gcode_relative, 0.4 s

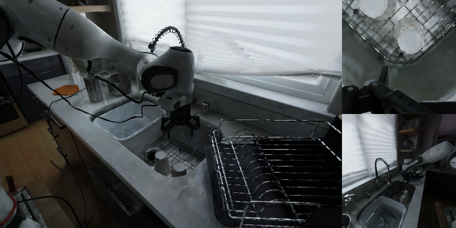R 572 -230 72, -1 1 -100, 68 -73 -1, 88. Camera 126 -572 537, 64 55 -53, 64 -77 -3

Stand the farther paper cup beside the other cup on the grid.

G91 G1 X0.0 Y0.0 Z0.0 A0.0 B0.0 C0.0 S88.2
